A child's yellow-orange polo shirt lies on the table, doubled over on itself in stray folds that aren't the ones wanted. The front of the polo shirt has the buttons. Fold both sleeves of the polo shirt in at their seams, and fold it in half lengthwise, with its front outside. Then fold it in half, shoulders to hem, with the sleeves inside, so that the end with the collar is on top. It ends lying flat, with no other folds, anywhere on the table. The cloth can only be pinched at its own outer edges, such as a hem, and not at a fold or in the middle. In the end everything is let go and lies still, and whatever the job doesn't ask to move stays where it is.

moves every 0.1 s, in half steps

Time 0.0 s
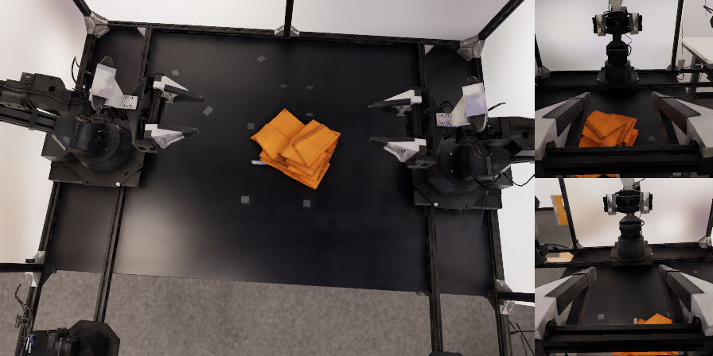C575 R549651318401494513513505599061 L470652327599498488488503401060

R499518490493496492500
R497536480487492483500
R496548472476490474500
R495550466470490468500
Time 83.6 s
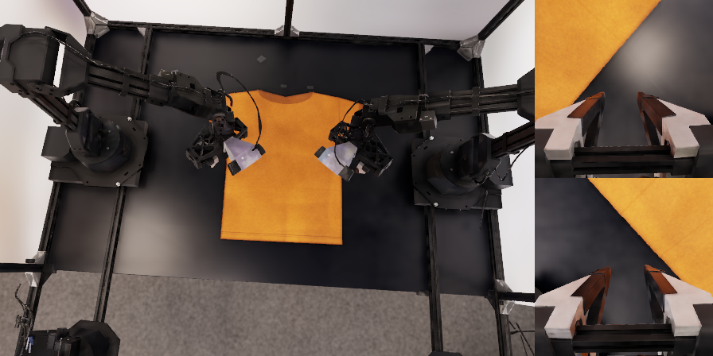C575 R555714313499598481433513573032 L474716319487596475424475440032

R534514574499474492500 L472510578500528504500
R536516576499474492500 L472512578498528504500
R534518578499472492500 L470516580498530506500
R529516572499476492500 L471518574498526506500
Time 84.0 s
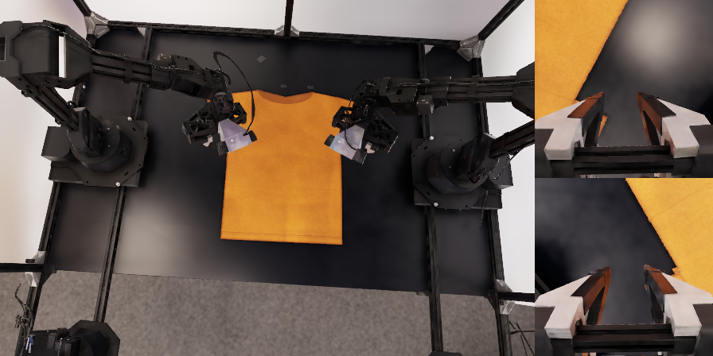C575 R562716327505598483419514556032 L471718333482596479413475458032

R526518574500476494500 L474518576500526506500
R526520576500472494500 L476518576500530504500
R523520568498476494500 L479518568500526504500
R523522560498478494500 L481520562498524504500
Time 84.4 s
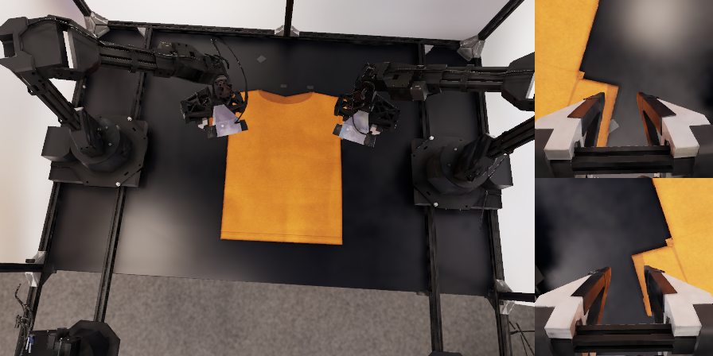C575 R566718339509599485410514541032 L467720344478596483407474474032

R520522553498480494500 L484520551498524504500
R517522545500482494500 L485518545498520504500
R515520539500486494500 L487516537500516504500
R512518527498490494500 L488512529498512502500
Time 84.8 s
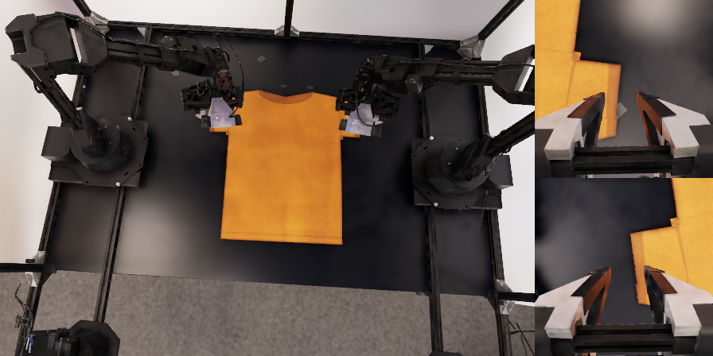C575 R568720346512598487406515529032 L466723351475596486405473486032

R510518521498492496500 L490514521498510502500
R507518518498494496500 L491516517498508502500
R509520515498496496500 L491516515498506502500
R509520513498496496500 L491516513498506502500
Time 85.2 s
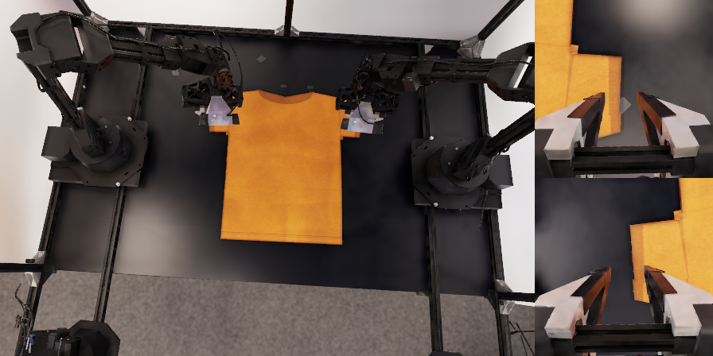C575 R569722349513598488404515524032 L465725353475596488404474491032

R509520515498496496500 L489516515498506502500
R511522513498496494500 L489516513498506504500
R509516509 L489512509
R508512505 L490506505
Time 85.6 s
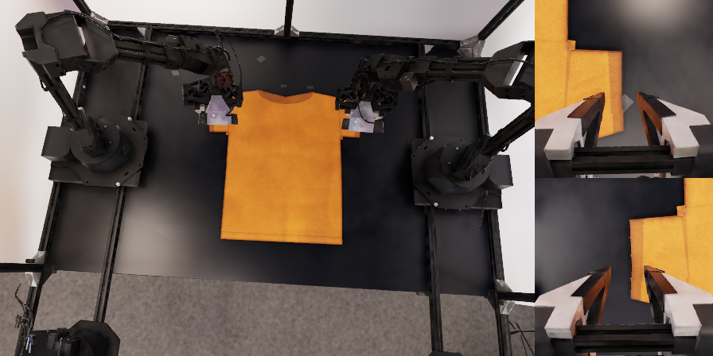C575 R569724350514598489404516521032 L465727354474596489404473494032

R506508504 L492504503
R506508504 L492504503
R506508504 L492504503
R506508504 L492502503
R504504502 L492502503
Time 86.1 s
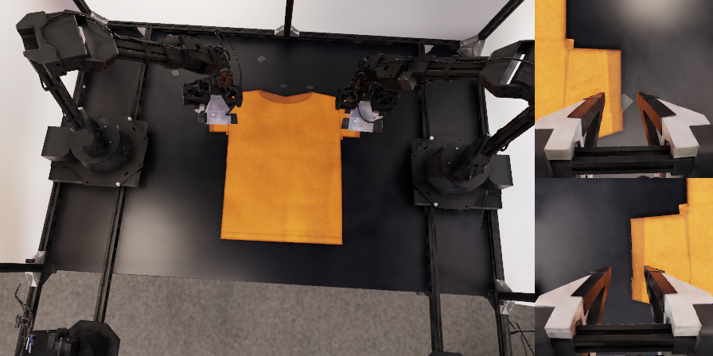C575 R570725351515598488404517522032 L465727355474596488404473495032

R504502502 L494502500
L496502498
L498502498
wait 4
R499498484502500502500 L497496484502502500500
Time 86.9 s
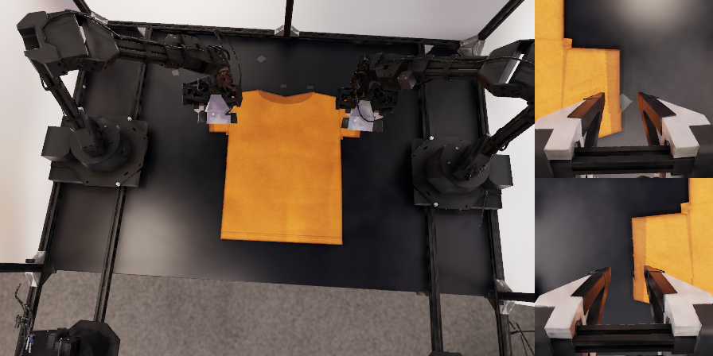C575 R570725351515598488404517522032 L464727355473596488404472495032

R498496470506498502500 L496494472506502498500
R501494462506498502500 L499490466508504497500
R501494460506496500500 L502490468508506497500
R504496472 L502492478504504498500
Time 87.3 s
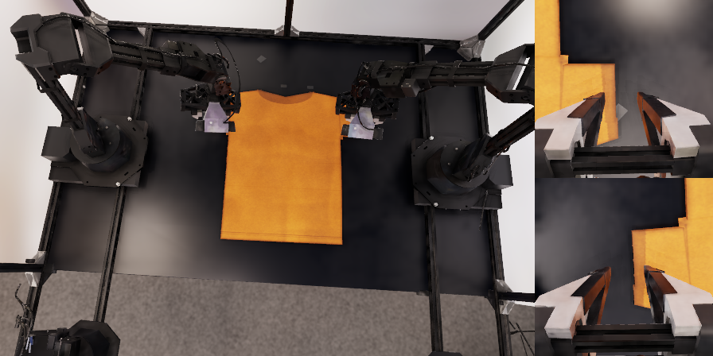C575 R569724347514599491404516522032 L463727350473596491404472496032

R506502475 L501496484504502498500
R506506477 L501500486
R506508475502498498500 L501502482504500500500
R506508473 L501502480506502502500
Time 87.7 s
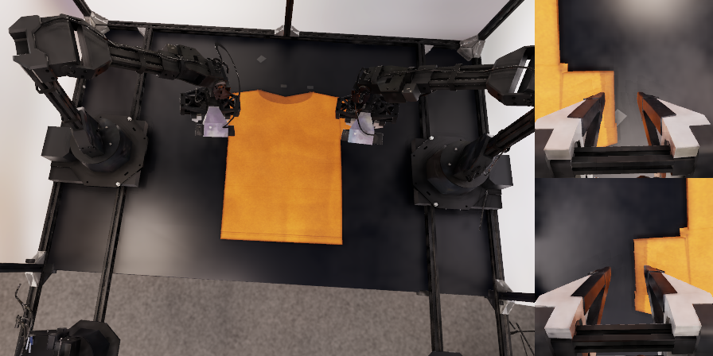C575 R569725345515599492404516522032 L463727349473596492404472495032

R506508473504498496500 L502502480506502502500
R504506478 L501502484
R505504484 L499500490
R507502487 L500500496
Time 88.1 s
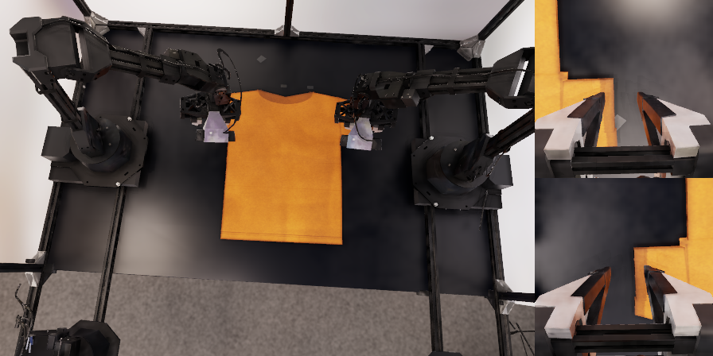C575 R569725343516599494404517522032 L463727347472596494404472495032

R507502489 L500500496
R505502490 L502500496
R505502490 L500500496
R506500494
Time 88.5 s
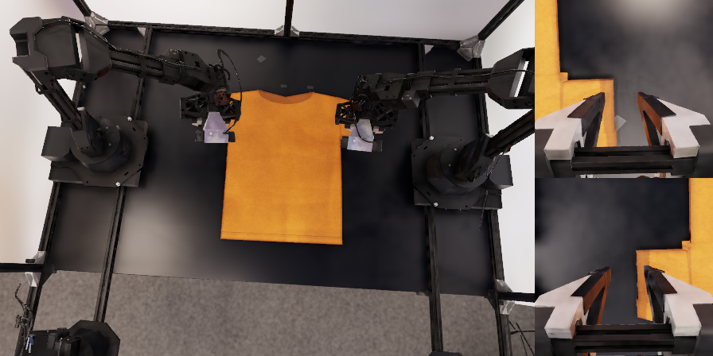C575 R570726342516598494404517522032 L463728347472596495404472495032

R504500496
hold
hold
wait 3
R499508518500498500500 L501504518
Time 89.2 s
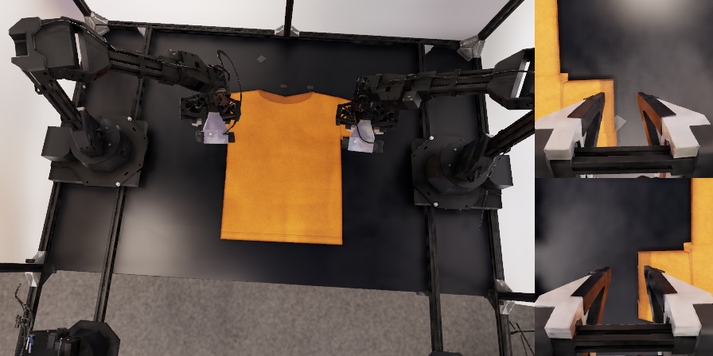C575 R570726342516598494404517521032 L463727346472596495404472495032

R498514532500496500500 L502510532
R499514534 L503510534
R495512535500496502500 L505510536
R492510533 L506508532500502498500
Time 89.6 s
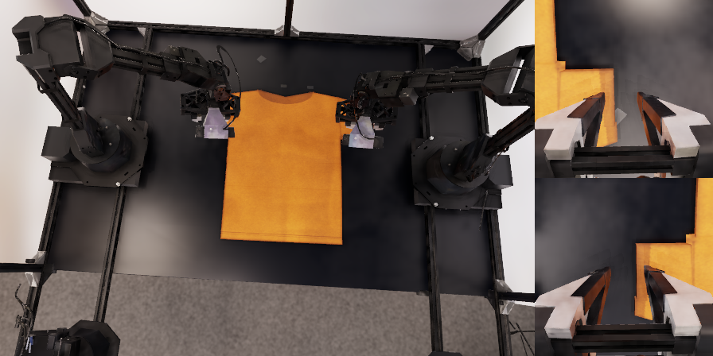C575 R570728345517598494403517518032 L463729350472596495404472495032

R492510533500496502500 L506508532
R494508531 L504508528
R494508527 L504506526
R494510521 L505512520
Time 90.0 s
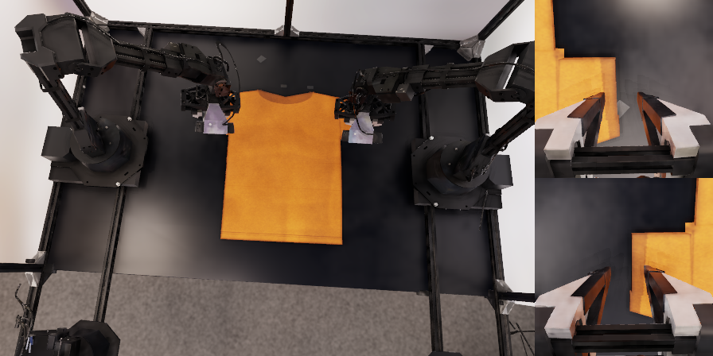C575 R570729349516598495403517517032 L463730354473596495404472496032

R493514515 L507516514
R495514512 L505516510
R495510510 L505512510
R497506510 L503508510
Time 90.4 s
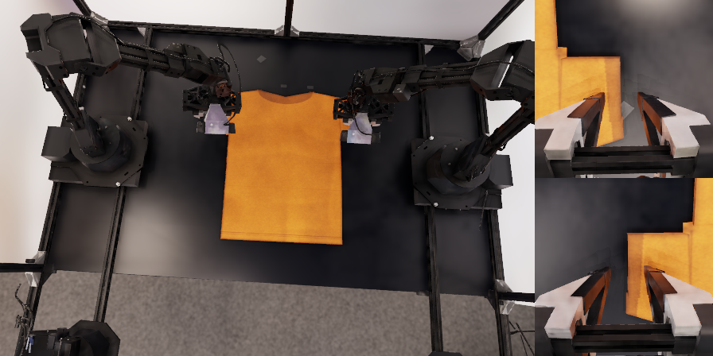C575 R570731349516599495403517517032 L463732354473596495404473496032

R499504508 L501506508
R499504508 L501504508
R499502508 L501504508
R501502508 L500504506
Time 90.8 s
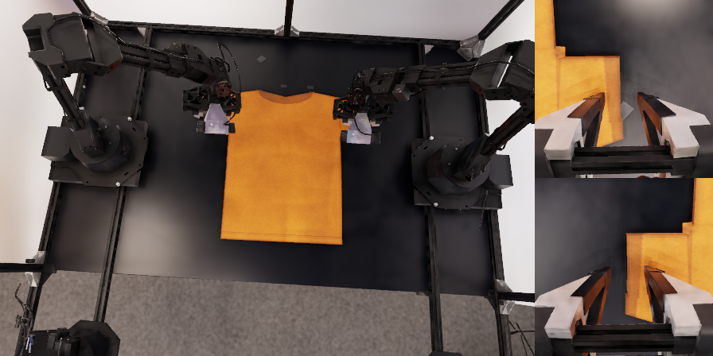C575 R569732349516599495403517517032 L463732355473596495404472496032

R499502508 L502500504
R498502506 L504500502
R500500504
hold
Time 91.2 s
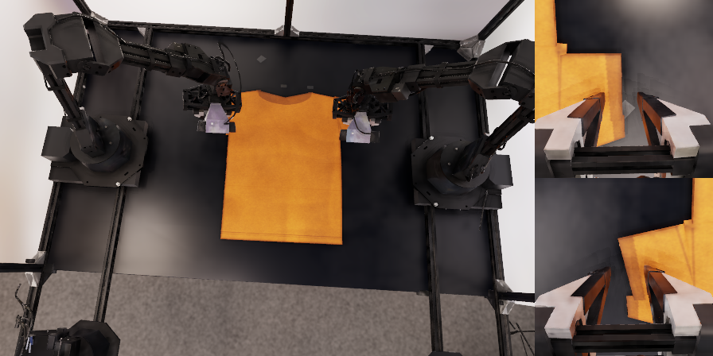C575 R569732350516599494403517517032 L463732355473596495404473496032

hold
hold
R500500502500498500468 L500498500500500500468
R500500502500498500468 L500498502500500500468
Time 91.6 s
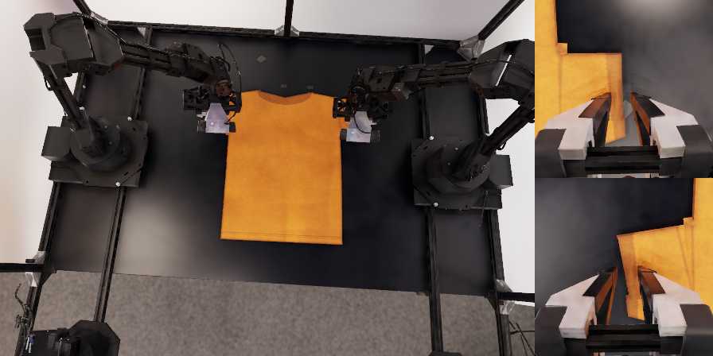C575 R570732351516599495403517517016 L464732355473596495404473496015

R500500500500498500481 L500500500500500500481
R498500496500498500488 L500500500500500500489
R498498496500498500488 L500500500500500500489
R498498496500498500488 L500500500500500500489
R498500496
R498500496
hold
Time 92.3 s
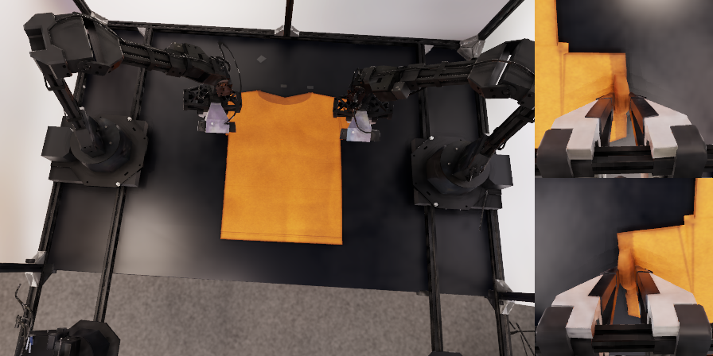C575 R570732351516599495403517517013 L464732355473596495404473496012

hold
hold
hold
hold
R494476500508500505490 L504474500508500495490
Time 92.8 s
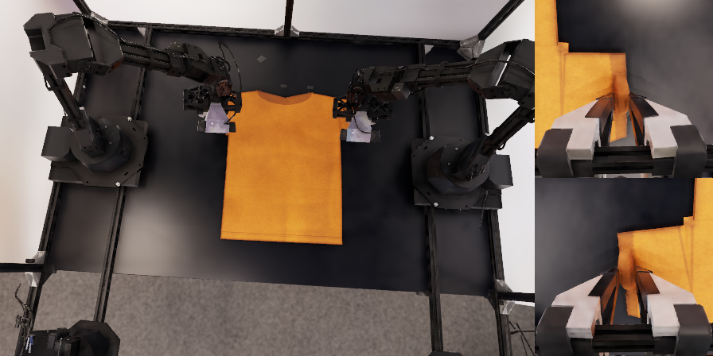C575 R569732351516599495403517516013 L464732355473596496404473496012

R490452501515498509490 L510450499515502489490
R484432501521494512490 L516430497521508484490
R484428497521490512490 L518426493521512484490
R474434496519486513490 L527434488517516487490
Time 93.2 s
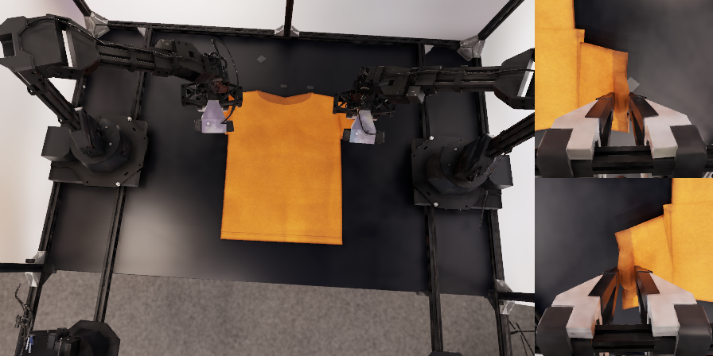C575 R565721351508599507401507513013 L467721356482598507402482498012

R464440497517484513490 L539442489515516487490
R446452500513480515490 L557452490511520485490
R432460503509478515490 L569460489509522483490
R426478504505480516490 L575478488505522484490
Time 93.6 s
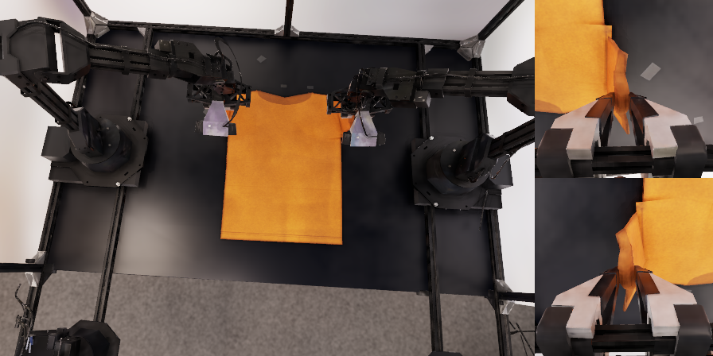C575 R557713350500599514400499501013 L476714354491599515401490509012

R422494504501480514490 L577494488501522486490
R446502502501488510490 L556502492499514492490
R456512501498490506490 L543512491498512496490
R460518501496490504490 L539518491496512496490
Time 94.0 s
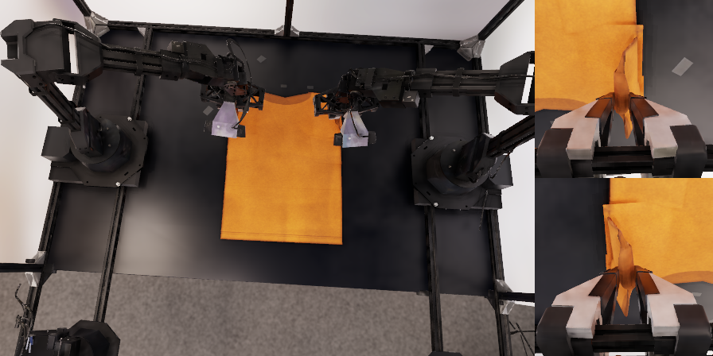C575 R548714350494599513400495492012 L485714353497599514402494518012

R460520503496490502490 L539522491496512496490
R466514503498494502490 L531518492496508498490
R476514502498496502490 L523516492496506498490
R482514501496496502490 L518516495496504498490
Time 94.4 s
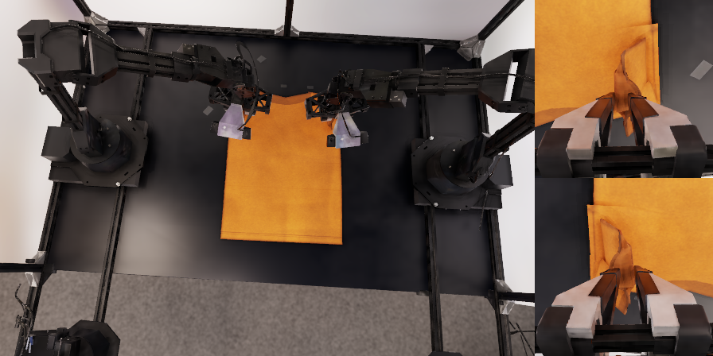C575 R543718350493599511401495487012 L489718352498599512403495523012

R486516503 L514516495498504498490
R488514505 L512516495
R488514507498500502490 L512516495498504500490
R492518505496498500490 L510518495496504500490
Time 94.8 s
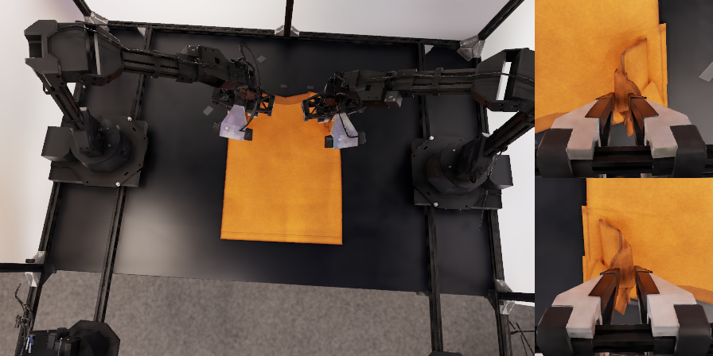C575 R541719350492599510401494485012 L491720352499599511403496525012

R494518502 L506520496
R498516502498502500524 L502518494496502500525
R502516502498504498524 L496518494496500502525
R504514502498502498518 L496514496498498502519
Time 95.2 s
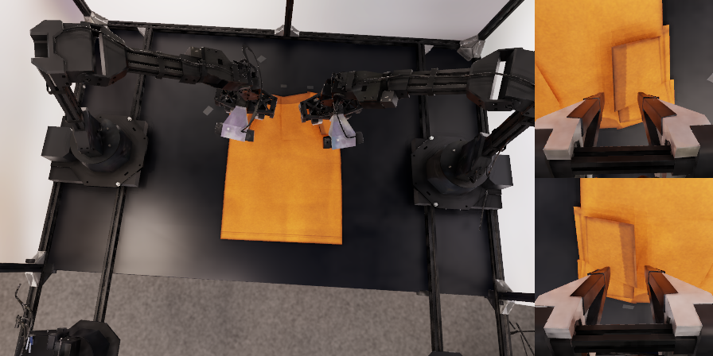C575 R540721350492599509402494484033 L492721351499600510404497527034

R504506504 L494506500
R504504504 L494506500
R504502504 L496504500
R504502504
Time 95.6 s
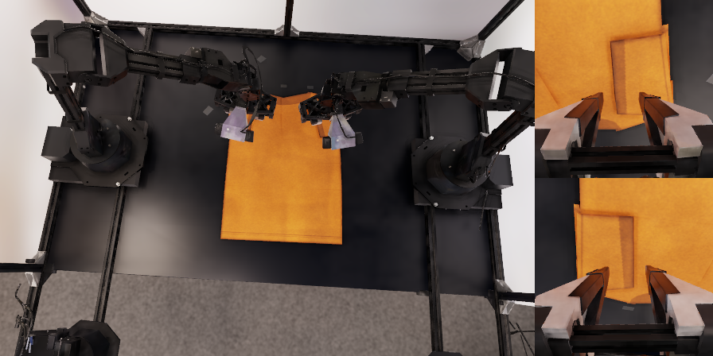C575 R540721350492599509402494484035 L492722351499600510404496527035

R504502504
R504502504
R504502502
hold
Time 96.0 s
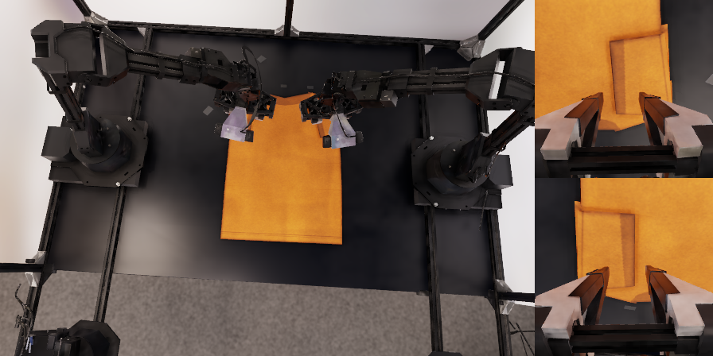C575 R541722350492599509401494485035 L492722351499600510404496526035

hold
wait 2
R488478495502502506500 L494478500
R477456492507504512500 L488456503
R451446486509502513500 L473444516
